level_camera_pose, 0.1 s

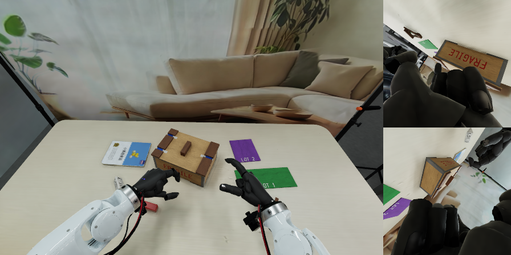R 108 542 294, -96 5 27, -27 -20 -94, 96, tips -53 -90 204, -48 -212 195, -20 -127 109, -5 -129 101, 11 -125 92. L -60 577 289, 91 42 -7, 1 15 99, 44, tips -33 109 193, -32 161 189, -33 122 110, -15 126 104, -3 128 97. Camera 704, -1 70 72, 100 1 0
R527636324404505527473480406096t500500500i500500500m500500500r500500500l500500500 L485644322591542493501515599044t500500500i500500500m500500500r500500500l500500500

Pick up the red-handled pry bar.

L480647321583554488508510599043
